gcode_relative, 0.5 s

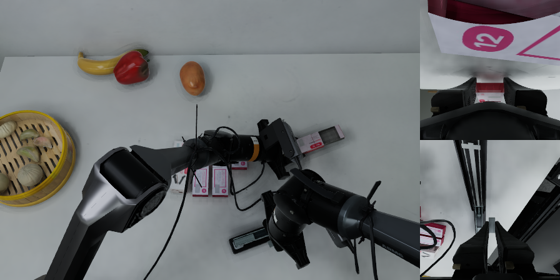R 146 -102 74, -10 3 -99, -91 -42 7, 12. L 366 -161 17, 24 -81 -54, 96 30 -1, 36. Camera 3 2 830, 43 4 -90, 3 -100 -3

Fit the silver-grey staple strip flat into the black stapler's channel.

T1 G91 G1 X6.6 Y14.3 Z-4.4 A0.3 B1.5 C-1.2 S8.8
T2 G91 G1 X0.0 Y0.0 Z0.0 A0.0 B0.0 C0.0 S34.9
